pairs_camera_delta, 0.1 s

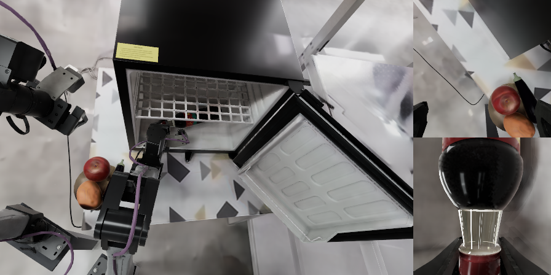R -156 -49 870, 9 -64 76, -4 76 65, 30. L -347 -68 584, 5 3 100, 84 54 -6, 90. Camera 871, 22 -43 -88

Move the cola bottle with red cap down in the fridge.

R: position x=-2 y=+3 z=+3 rotation rx=-1.1 ry=-1.0 rz=+0.2 grip=-30 | L: position x=+0 y=+0 z=+0
